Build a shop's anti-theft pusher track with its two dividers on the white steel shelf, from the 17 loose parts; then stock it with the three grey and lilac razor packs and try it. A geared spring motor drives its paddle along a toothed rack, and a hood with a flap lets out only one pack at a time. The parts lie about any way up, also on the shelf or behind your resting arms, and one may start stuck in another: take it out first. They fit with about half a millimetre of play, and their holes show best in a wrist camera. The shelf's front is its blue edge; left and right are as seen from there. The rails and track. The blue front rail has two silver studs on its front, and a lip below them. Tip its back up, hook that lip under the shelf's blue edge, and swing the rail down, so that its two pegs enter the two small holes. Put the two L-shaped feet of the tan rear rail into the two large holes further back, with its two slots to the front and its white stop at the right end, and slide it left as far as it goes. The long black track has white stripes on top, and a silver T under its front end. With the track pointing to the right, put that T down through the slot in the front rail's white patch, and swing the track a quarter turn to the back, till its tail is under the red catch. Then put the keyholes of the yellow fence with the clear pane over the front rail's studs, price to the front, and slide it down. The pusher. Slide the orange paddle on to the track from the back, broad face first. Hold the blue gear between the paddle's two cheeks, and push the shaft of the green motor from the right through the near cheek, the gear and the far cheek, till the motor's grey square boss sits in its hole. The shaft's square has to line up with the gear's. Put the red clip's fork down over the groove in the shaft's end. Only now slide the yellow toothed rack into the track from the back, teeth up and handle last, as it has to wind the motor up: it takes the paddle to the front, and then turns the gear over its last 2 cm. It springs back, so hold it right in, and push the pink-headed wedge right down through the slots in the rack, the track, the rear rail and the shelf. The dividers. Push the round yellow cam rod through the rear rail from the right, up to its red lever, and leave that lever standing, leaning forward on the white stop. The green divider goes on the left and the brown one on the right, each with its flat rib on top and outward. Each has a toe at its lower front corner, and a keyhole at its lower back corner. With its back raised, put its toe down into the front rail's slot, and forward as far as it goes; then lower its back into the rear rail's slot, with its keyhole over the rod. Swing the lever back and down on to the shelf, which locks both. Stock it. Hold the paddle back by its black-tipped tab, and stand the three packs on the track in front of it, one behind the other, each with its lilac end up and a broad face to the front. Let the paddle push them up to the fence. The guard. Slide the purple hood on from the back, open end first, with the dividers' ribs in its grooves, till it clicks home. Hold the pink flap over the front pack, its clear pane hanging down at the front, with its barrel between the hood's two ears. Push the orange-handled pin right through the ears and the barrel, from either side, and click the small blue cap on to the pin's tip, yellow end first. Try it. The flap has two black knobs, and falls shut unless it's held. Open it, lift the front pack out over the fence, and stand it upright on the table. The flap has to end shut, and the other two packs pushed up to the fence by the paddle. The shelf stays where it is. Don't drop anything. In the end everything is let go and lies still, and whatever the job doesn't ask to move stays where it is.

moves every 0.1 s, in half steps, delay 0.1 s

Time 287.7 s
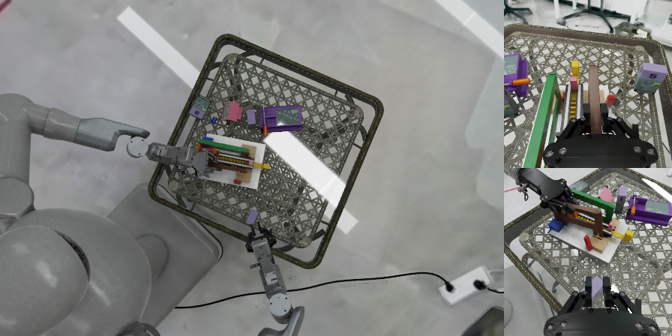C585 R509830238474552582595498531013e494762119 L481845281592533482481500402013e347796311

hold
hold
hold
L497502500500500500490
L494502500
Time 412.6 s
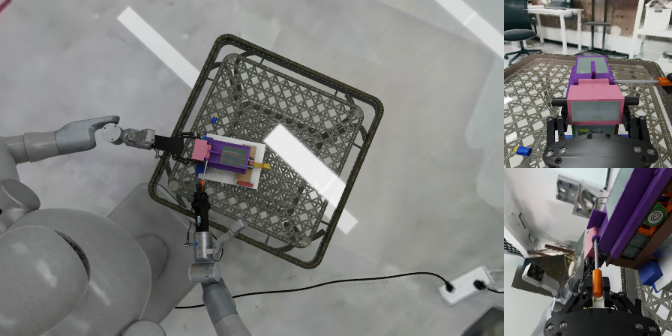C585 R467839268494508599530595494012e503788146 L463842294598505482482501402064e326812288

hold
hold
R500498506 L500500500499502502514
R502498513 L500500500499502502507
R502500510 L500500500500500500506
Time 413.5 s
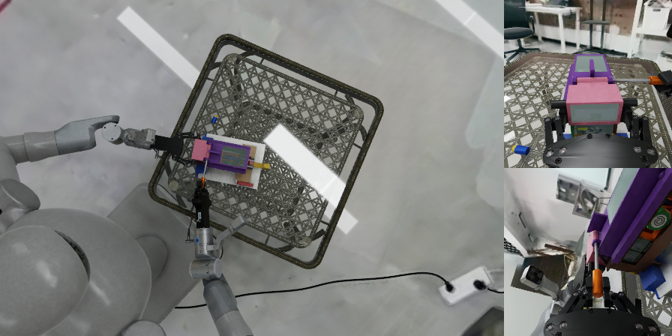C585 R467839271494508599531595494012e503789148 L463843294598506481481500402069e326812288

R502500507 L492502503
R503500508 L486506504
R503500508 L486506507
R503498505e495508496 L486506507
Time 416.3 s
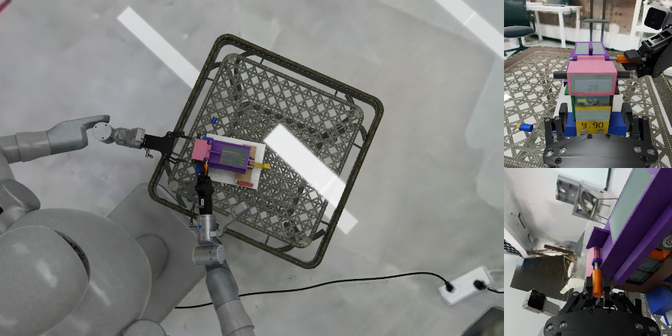C585 R469839282494508599531595494012e502794153 L454848296598506481481500402069e321809288

R502498510 L502496504
R502498513e493512502 L502496504
R502498510e493512499 L502496504
L500496503
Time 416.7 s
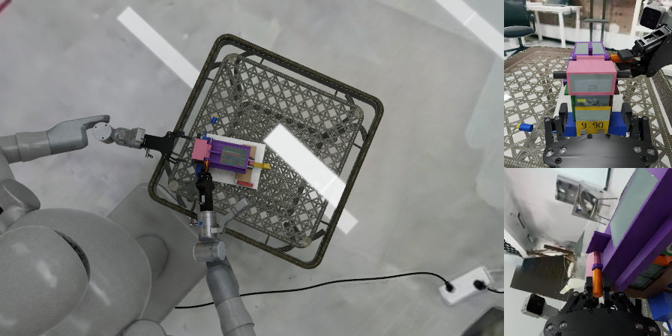C585 R470839284494508599530595494011e502795154 L454848296598506481481500402069e321809288

L500496503
L502496504
L502496504
L502496504
L500496503
L500496503
L500496503
L500498503
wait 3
L500452506499496504460
L496408510495492509460
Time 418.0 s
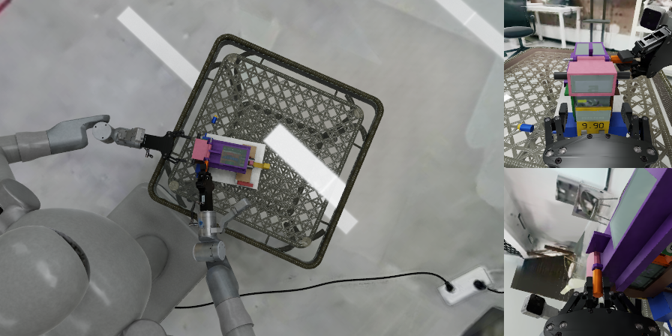C585 R470839284494508599530595494011e502796153 L454846296598507482482500402064e320808288

L498400514491486513464
L504424517487482521483
L508444515486480525494
L511456518487480524500
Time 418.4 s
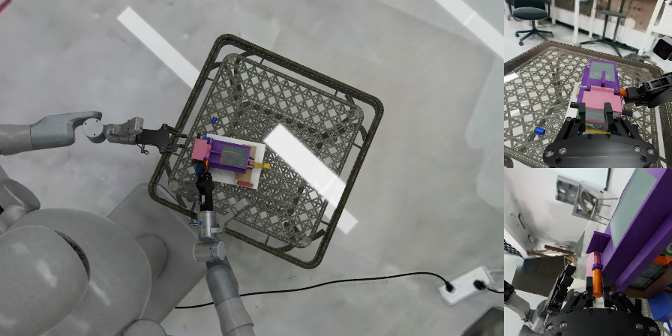C585 R470839284494508599530595494011e502796153 L455830300598518493495489401023e314798293

L514468517486480522500
L514474520486478522500
L517478517486478519500
L518480519486480519500
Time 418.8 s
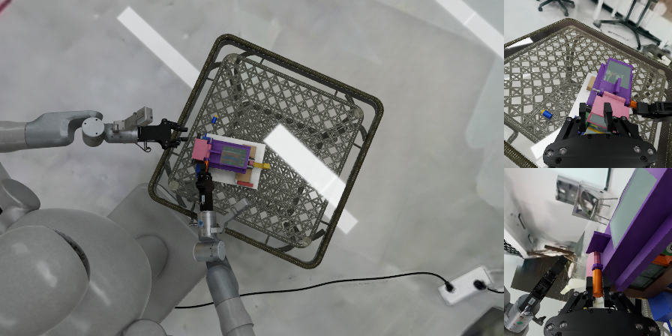C585 R470839284494508599530595494011e502796153 L457826305593536506515478403023e316797295

L518486519484480521500
L521486521487478521500e565554501
L524492518486478519500e576558498
L525494517484478518500
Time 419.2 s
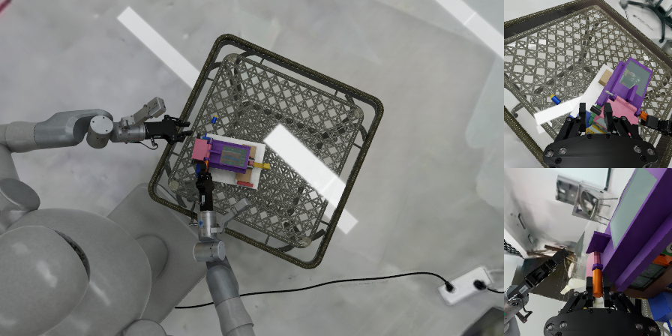C585 R470839284494508599530595494011e502796153 L459826309582555516537471412023e329807296

L523500520484478521500
L524502518484480521500
L524508518484480521500
L523512520486478522500
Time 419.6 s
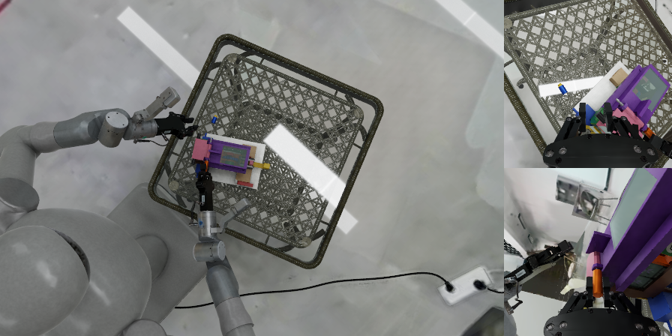C585 R470839284494508599530595494011e502796153 L462828313569569521554469421023e343813297

L524518518486478522500
L525520517484480521500e568470535
L522528517483478522500e547428565
L518530529488478526500
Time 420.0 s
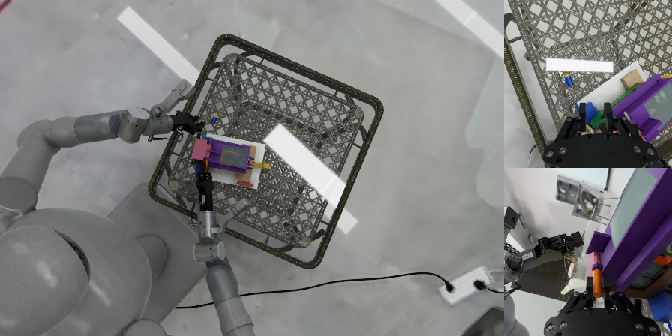C585 R470839284494508599530595494011e502796153 L467835316551584519572470438023e359808302

L514536536490478526500
L516540533489478525500
L515552526489480522500e558454519
L516556524491482519500
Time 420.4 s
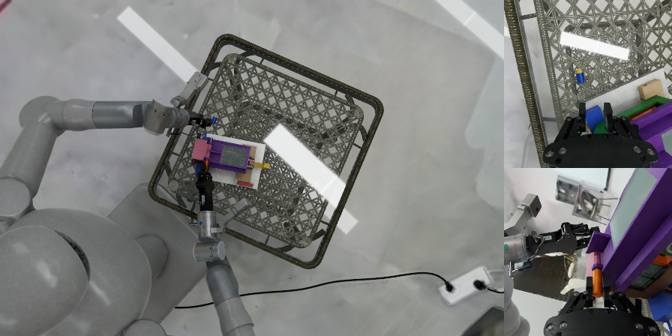C585 R470839284494508599530595494011e502796153 L469844320534592518584478451023e368796311

L512552513491486516500
L509546505494492510500
L505538504498496506500
L502536501
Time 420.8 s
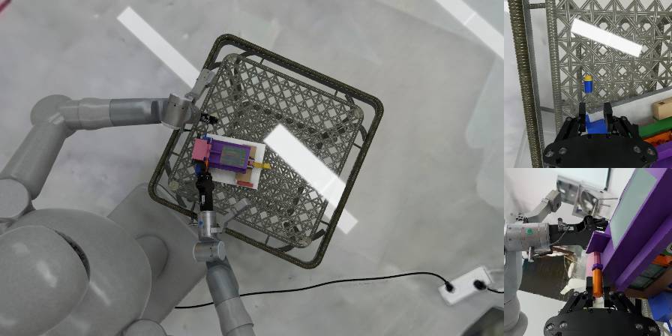C585 R470839284494508599530595494011e502796153 L471853324524596515590484460023e376795310

L501532498497498503500
L500526500
L501520498500498503500e507494501
L498518499e507494501
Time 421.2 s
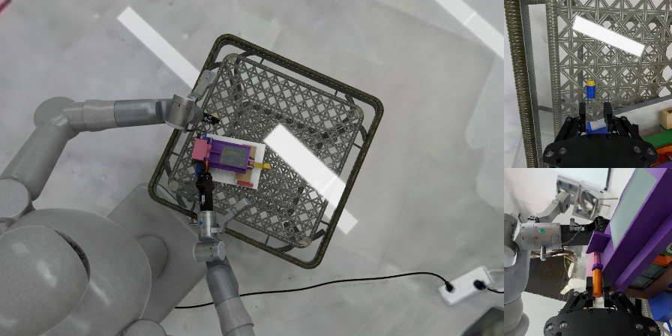C585 R470839284494508599530595494011e502796153 L471860324522596515591485462023e377796309

L502514501500500503500
L502514501
L503514500499500502500
L500510500
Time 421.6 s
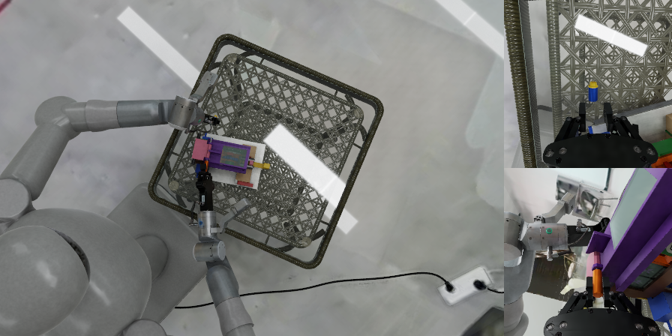C585 R470839284494508599530595494011e502796153 L471862324521597515591486462023e378795309

L498506499
L500504497
hold
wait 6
L503516503
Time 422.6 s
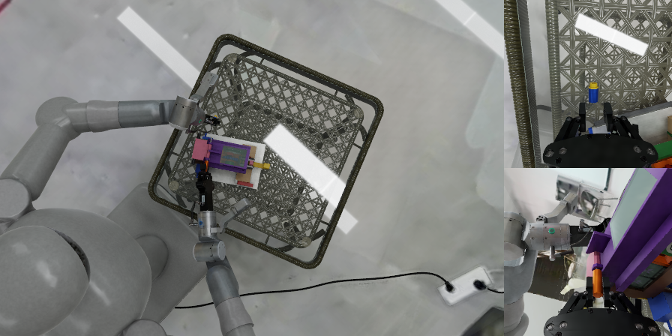C585 R470839284494508599530595494011e502796153 L471863324521597514592486462023e379796308

L506528502501500498500
L503524500
L503520500
L503518503
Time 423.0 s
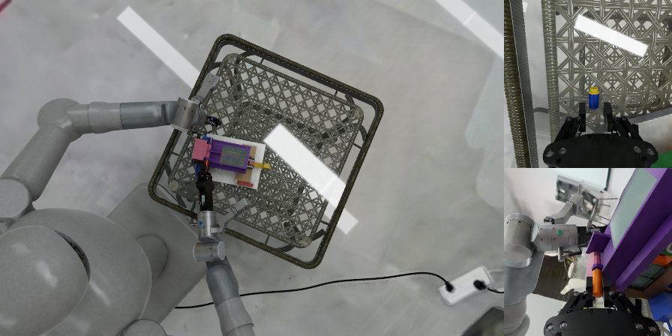C585 R470839284494508599530595494011e502796153 L472867324522597515591485462023e379797307

L502516501
L502512501
L503512503
L502514501
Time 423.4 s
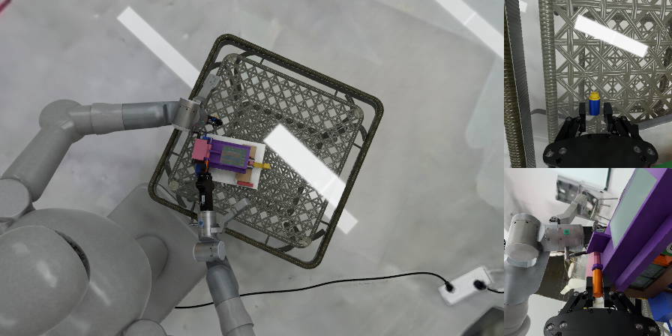C585 R470839284494508599530595494011e502796153 L473870325521597515591486462023e380797307

L502510501
L502508501
L503512500
L501510498502500501478
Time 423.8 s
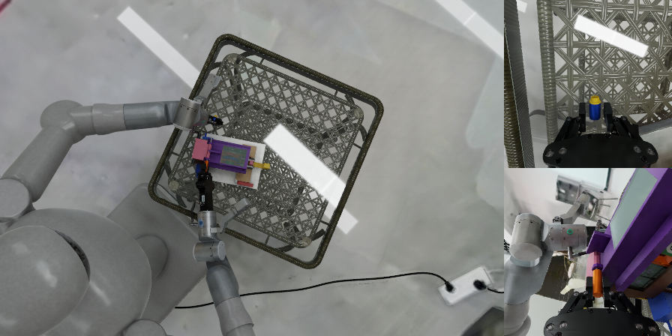C585 R470839284494508599530595494011e502796153 L473872326521597515591486462023e381798306

L501504496500500500478
L500502494500500500487
L500502494500500500487
L500502494500502500487
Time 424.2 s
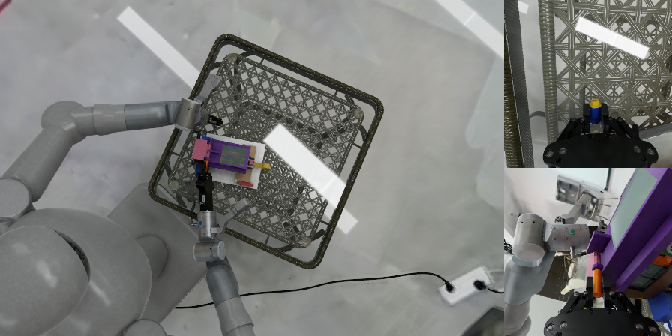C585 R470839284494508599530595494011e502796153 L473872326521596516592486463014e381797306

L501502493
L501502493
L501502493
L501502493
L501502493
L501502493
L501502493
L501502493
L501472493500506500490
L501442493500510500490
L508438497504522495490
L506452508510532495490
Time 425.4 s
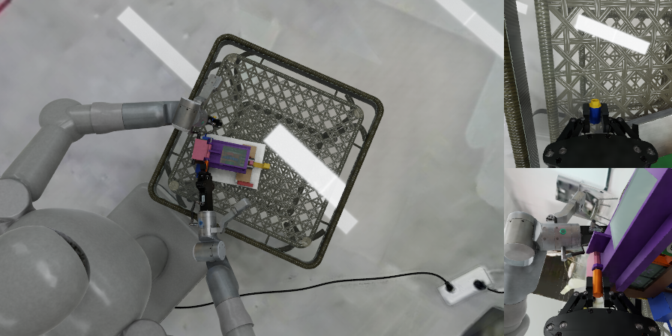C585 R470839284494508599530595494011e502796153 L473865324523596515588486454014e379796308

L502466507511536496490
L502472504508536497490
L502476504508536497490
L502476507511536496490
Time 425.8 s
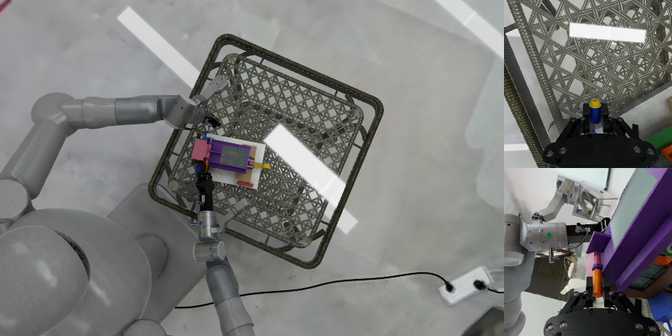C585 R470839284494508599530595494011e502796153 L474860324528595514574487434014e377792311

L502478504511536496490
L503480503510536498490
L502480501510536498490
L503480503510536495490
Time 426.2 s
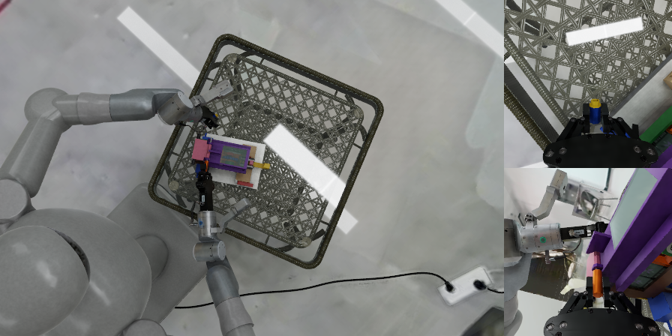C585 R470839284494508599530595494011e502796153 L474857324534593512553492416014e374789313

L502482504510534495490
L500482503510534498490
L502482501510536498490e493452518
L502482501508536497490e493442520
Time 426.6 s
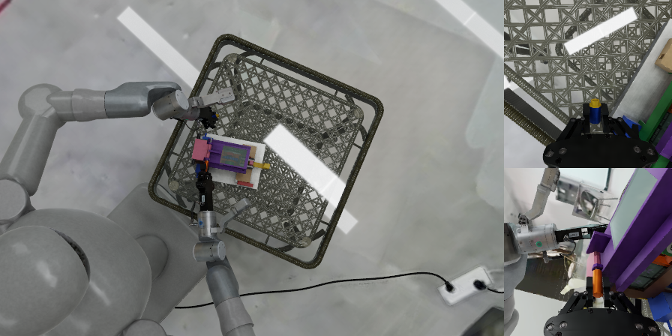C585 R470839284494508599530595494011e502796153 L475854323539592508528496404014e372785315

L499478510511536496490
L502480507511536496490
L502482504511536496490
L502482504511536496490
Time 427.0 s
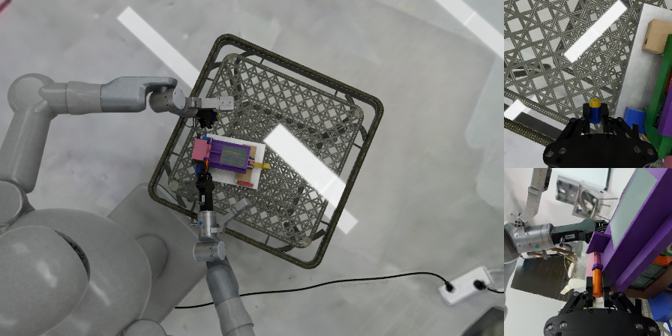C585 R470839284494508599530595494011e502796153 L475852323543590502498503400014e371775318

L502482504511536496490
L503482503511536496490
L502482504511534496490
L502484504510534498490
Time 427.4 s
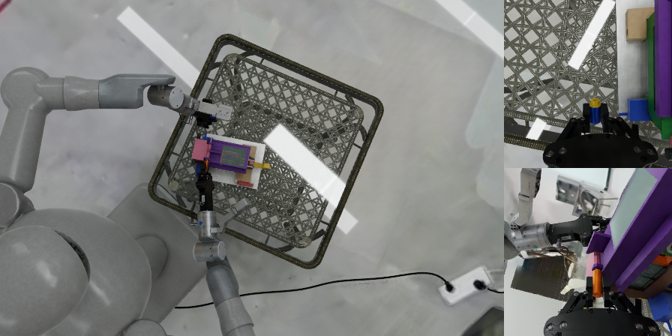C585 R470839284494508599530595494011e502796153 L476849322544589496471510405014e371768319

L502484504510536498490
L505484504510536495490
L504484501510536495490
L503486500510536498490
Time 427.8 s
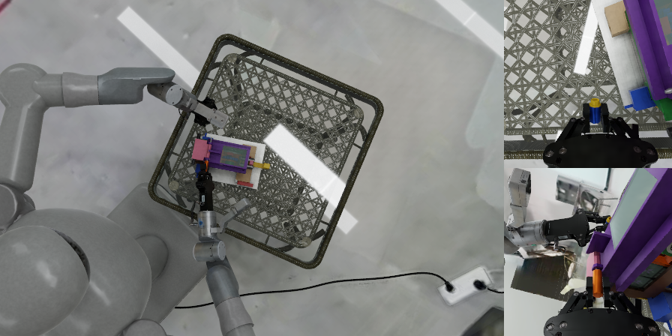C585 R470839284494508599530595494011e502796153 L476847322545589490450516415014e372764319

L504486498511536496490
L506484500510536495490
L503486497508536497490
L503486500510536498490
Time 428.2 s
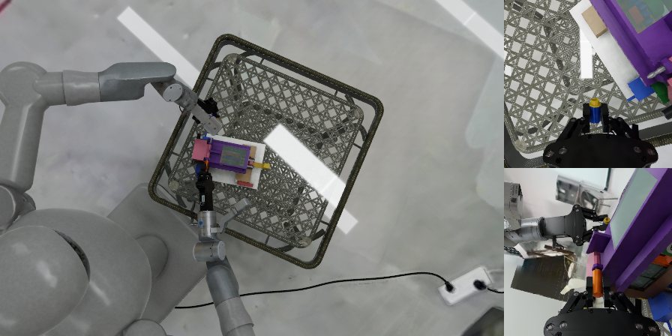C585 R470839284494508599530595494011e502796153 L476845321543589484429522433014e374761318

L503486497511536496490
L505486497510536495490
L504488495508536497490
L503488497510536498490
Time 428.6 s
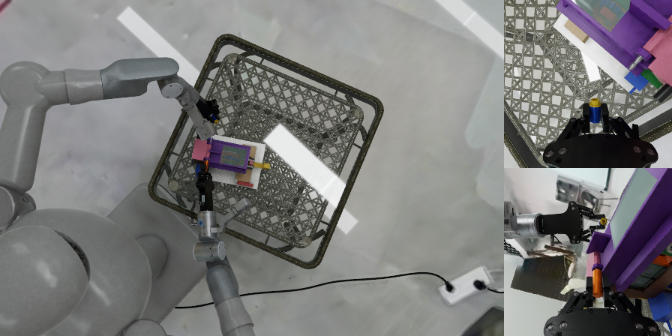C585 R470839284494508599530595494011e502796153 L476843320539589478413528459014e377759318

L502488494511536496490
L504486493510536495490e511504496
L502488491508536497490e513506498
L505488488507536495490
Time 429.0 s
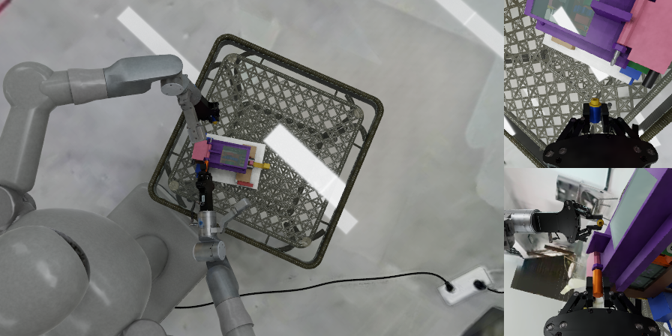C585 R470839284494508599530595494011e502796153 L476841318535590475406532486014e380758317

L503490484508536497490
L503488484508536497490
L501488480507526498490
L499492480504516498490
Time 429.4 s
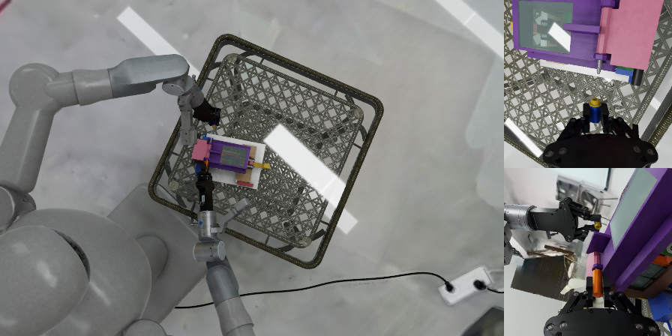C585 R470839284494508599530595494011e502796153 L476840315530591472406534510014e382758316

L498494477503512497490
L499494483503510497490
L499494486501508498490
L499494492
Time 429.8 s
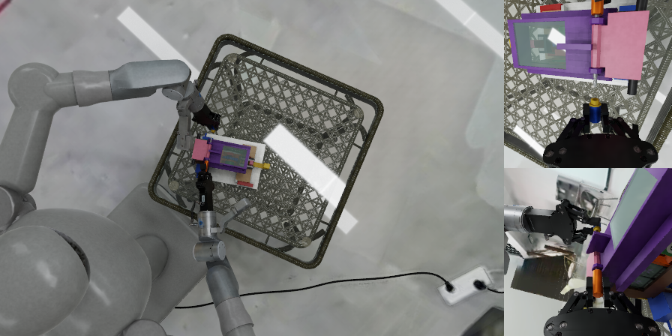C585 R470839284494508599530595494011e502796153 L475839311529591471408534517014e382757316

L501496490
L499496489
L499496492
L498496496
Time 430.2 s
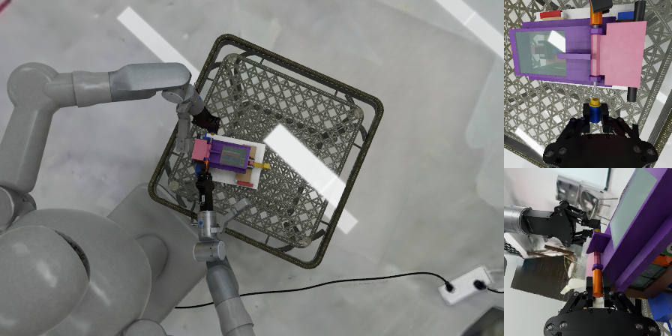C585 R470839284494508599530595494011e502796153 L475839309528591471408534518014e382757316

hold
hold
L503496500
L503496500
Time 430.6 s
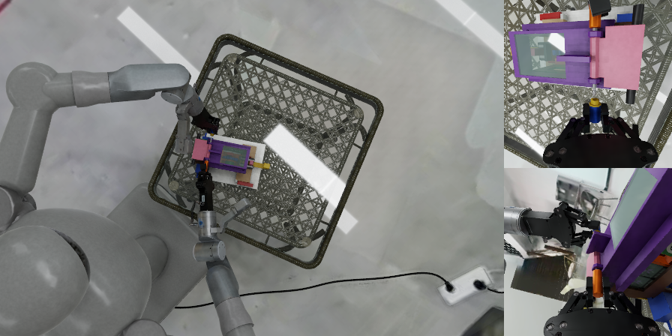C585 R470839284494508599530595494011e502796153 L475839309528591471408534518014e381757316

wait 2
L500496497504502498490
L500496494505500497490
L498496493
L498498493
L498500493
